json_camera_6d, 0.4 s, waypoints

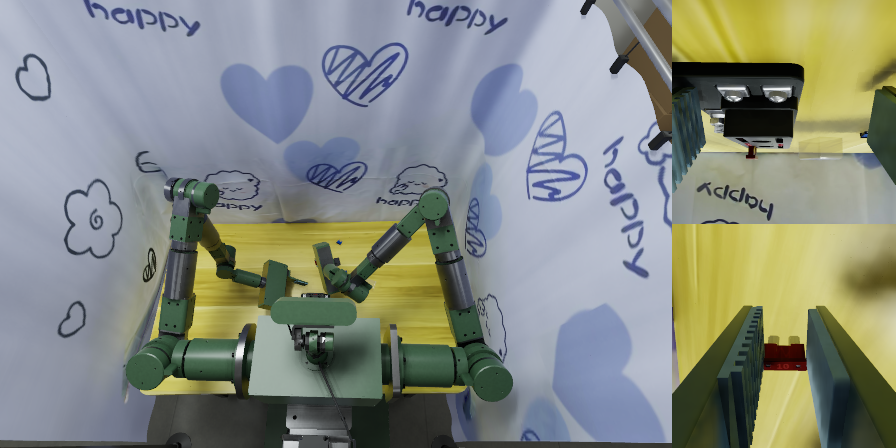R -57 132 1289, -24 -6 97, 24 96 12, 18. L -115 240 1286, 80 32 50, 3 -86 51, 66. Camera 1252, -1 -50 -86
{"right": {"position": [-0.057, 0.132, 1.289], "rotation": [0.942, -0.259, 0.214, 0.239, 0.964, 0.115], "gripper": 0.018}, "left": {"position": [-0.115, 0.240, 1.286], "rotation": [-0.597, 0.394, 0.699, 0.028, -0.861, 0.509], "gripper": 0.066}}

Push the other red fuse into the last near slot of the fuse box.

{"right": {"position": [-0.068, 0.185, 1.250], "rotation": [0.948, -0.247, 0.201, 0.303, 0.894, -0.330], "gripper": 0.004}, "left": {"position": [-0.115, 0.240, 1.286], "rotation": [-0.597, 0.394, 0.699, 0.028, -0.860, 0.509], "gripper": 0.066}}
